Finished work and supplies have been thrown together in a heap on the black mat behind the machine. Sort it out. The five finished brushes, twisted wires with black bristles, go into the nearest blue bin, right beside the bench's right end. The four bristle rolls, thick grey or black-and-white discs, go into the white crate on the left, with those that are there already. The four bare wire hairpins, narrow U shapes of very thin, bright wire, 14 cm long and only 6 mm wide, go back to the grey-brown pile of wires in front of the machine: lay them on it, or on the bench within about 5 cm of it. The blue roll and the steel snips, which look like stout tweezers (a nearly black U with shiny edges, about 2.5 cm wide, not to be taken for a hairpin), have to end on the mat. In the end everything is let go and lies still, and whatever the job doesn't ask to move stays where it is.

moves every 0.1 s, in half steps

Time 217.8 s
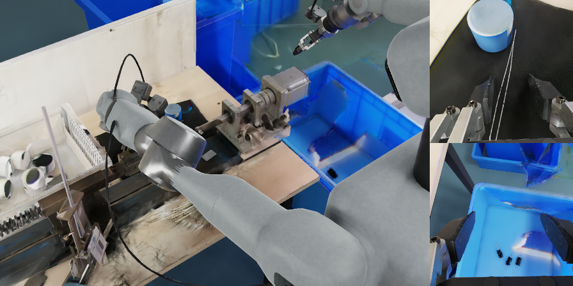C545 R573729573460583539574504568074e663646480 L472766524529580552587501450038e484668407

L501514498500500500461
L501514496498500499461
L498514493498500501474
L494512492498498501494e493504494
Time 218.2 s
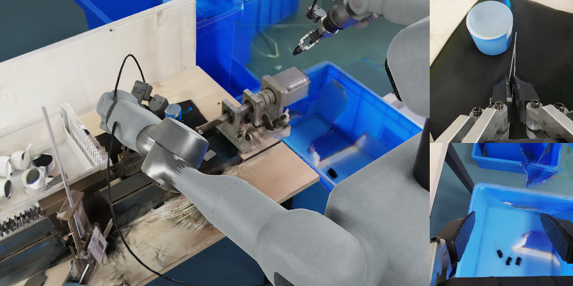C545 R573729573460583539574504568074e663646480 L473766524530580552586501450005e485669408

L496512491498500501495
L496510491498500499495
L496512491498500501495
L496512491
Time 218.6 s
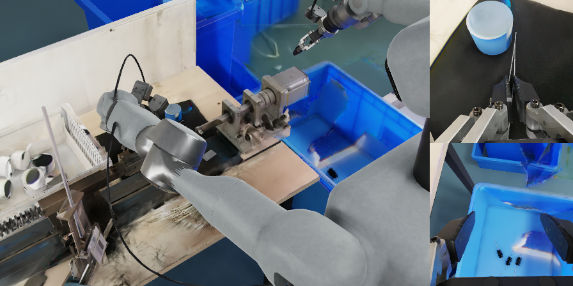C545 R573729573460583539574504568074e663646480 L473766524530580552586501450005e484670408

L496510493
L496510493
L496510493
L498510491
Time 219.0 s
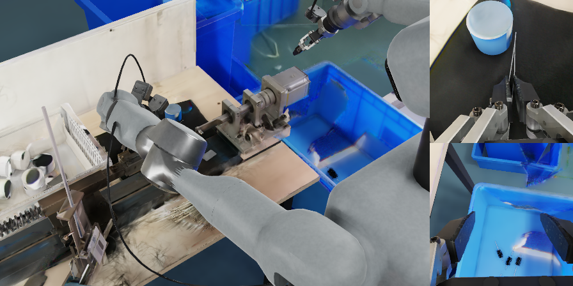C545 R573729573460583539574504568074e663646480 L473766524530580552586501450005e484670408

L498510491
L498510493
L496510493
L496492493
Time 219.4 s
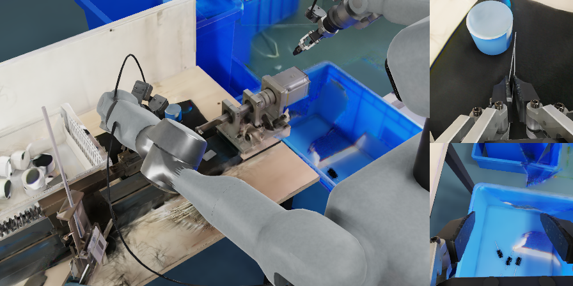C545 R573729573460583539574504568074e663646480 L473766524530580552586501450005e484668407

L498472493
L501442490
L506418493
L511402491
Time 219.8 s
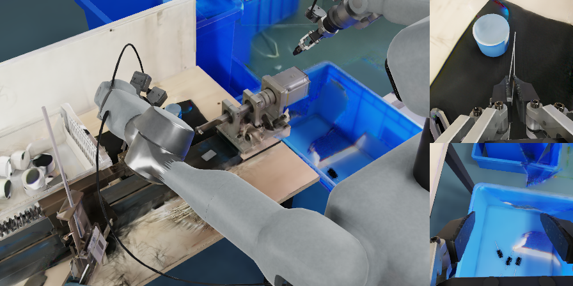C545 R573729573460583539574504568074e663646480 L472756521528581551587501450005e478657403

L515396490
L515390492
L514386494e478430460
L514386494e480436461
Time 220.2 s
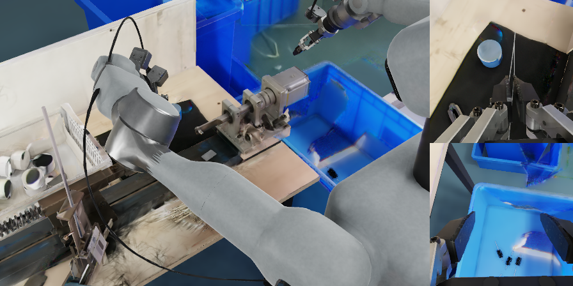C545 R573729573460583539574504568074e663646480 L474736518529582550587500450005e474642397

L516384494
L511428497
L506470502
L504496501
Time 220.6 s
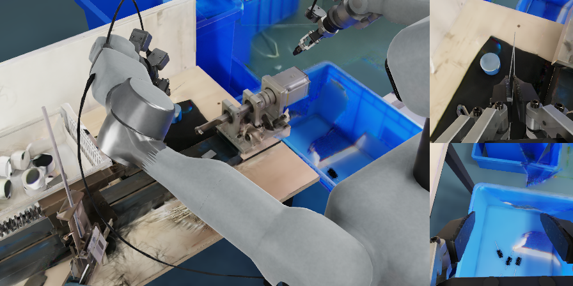C545 R573729573460583539574504568074e663646480 L476724518529581551586501450005e472635393

L502496501
L499496502
L499496502
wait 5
L519490478
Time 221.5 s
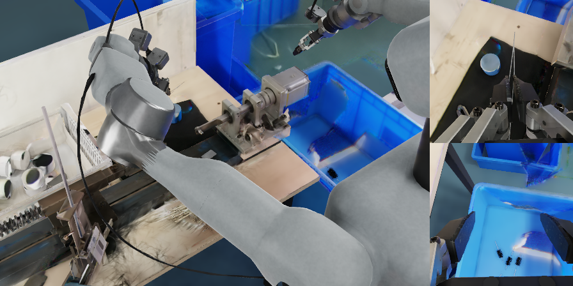C545 R573729573460583539574504568074e663646480 L476724517529581551587501450005e472634392

L537480458
L550472448
L555474447
L553480444
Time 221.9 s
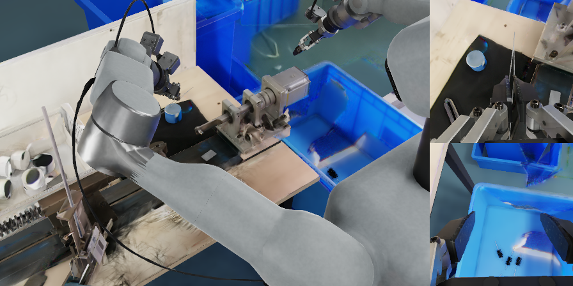C545 R573729573460583539574504568074e663646480 L484720507528581551587501450005e468627381

L552484442
L550488439502506501496e495460451
L548492439503510503496e497460451
L539498434505512505496
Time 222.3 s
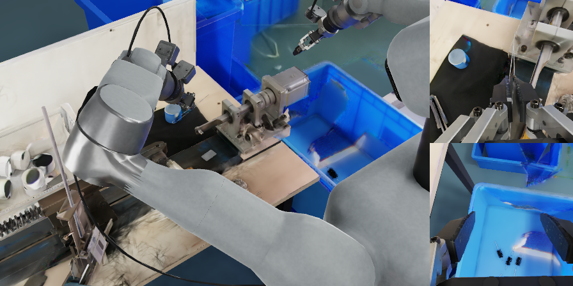C545 R573729573460583539574504568074e663646480 L493718495529580552584503447005e466620371

L537500434505512505496
L539502434503512503496
L543504437505512504496
L539508436505510505496
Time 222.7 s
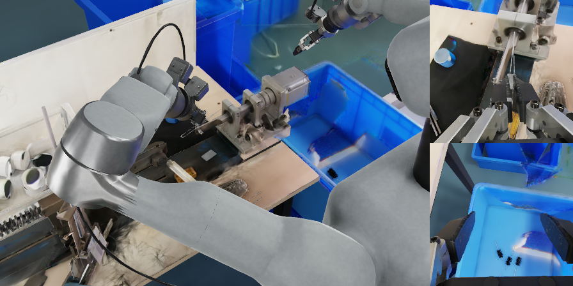C545 R573729573460583539574504568074e663646480 L500718483530580552580509440005e463618360

L541512435503512505496
L541514437505512504496
L538518438505512504496
L542526439503512503496
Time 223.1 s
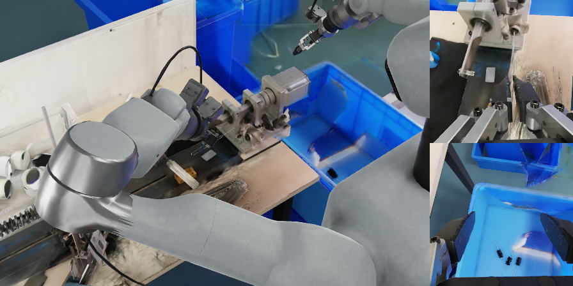C545 R573729573460583539574504568074e663646480 L507722470532579552574514434005e462618352

L541528443503512503496
L540536447503510503496
L538540453505510504496
L540550455505512504496
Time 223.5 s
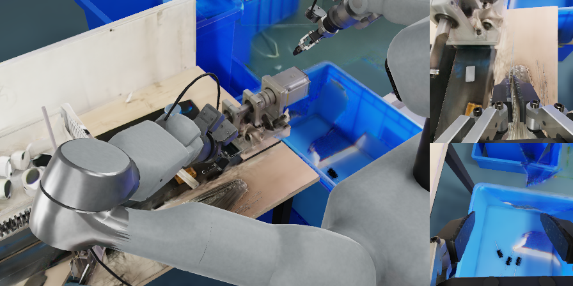C545 R573729573460583539574504568074e663646480 L514729461533578553568519429005e460620348

L539556459503512503496e497510512
L535562466501510502496e497514524
L529566471501510504496
L523572477503510505496
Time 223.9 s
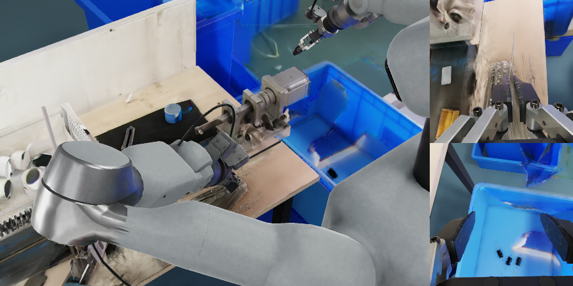C545 R573729573460583539574504568074e663646480 L520741455534578553562524425005e459624352

L520572481503512503496
L512546487500506500496
L504540493499504502496
L502542499503506503496
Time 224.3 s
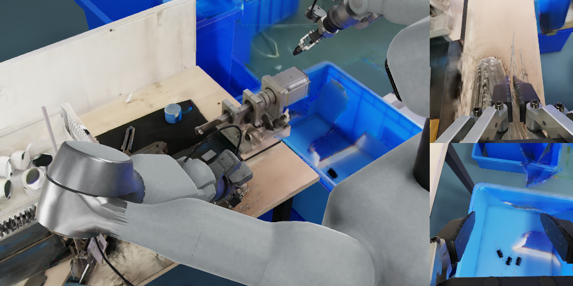C545 R573729573460583539574504568074e663646480 L522751453535578552557527422005e458628357

L504546493501506502496
L502528494
L501522498
L500522500
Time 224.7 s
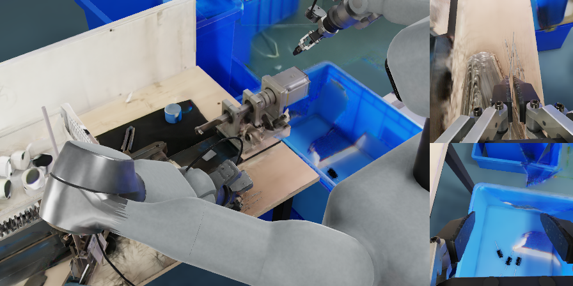C545 R573729573460583539574504568074e663646480 L522757453536578552555527421005e458632360

L501524498
L501518498500502500496
L501516498
L499516498
